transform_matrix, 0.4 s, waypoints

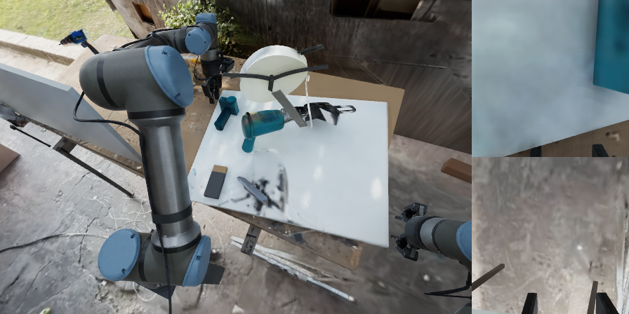R 326 -257 20, 28 9 -96, -96 2 -28, 50. L 665 474 28, -37 -2 -93, -93 0 37, 42. Camera 69 -1 759, 41 32 -85, 35 -92 -18
right matrix: 0.005 -0.961 0.276 0.326 -0.996 0.021 0.091 -0.257 -0.093 -0.275 -0.957 0.020; gripper: 0.050
left matrix: 0.007 -0.927 -0.375 0.665 -1.000 0.000 -0.017 0.474 0.016 0.375 -0.927 0.028; gripper: 0.042

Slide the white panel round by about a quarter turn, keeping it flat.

right matrix: 0.008 -0.954 0.299 0.324 -0.995 0.023 0.101 -0.249 -0.103 -0.298 -0.949 0.021
left matrix: 0.013 -0.928 -0.372 0.666 -1.000 -0.003 -0.026 0.474 0.023 0.372 -0.928 0.028
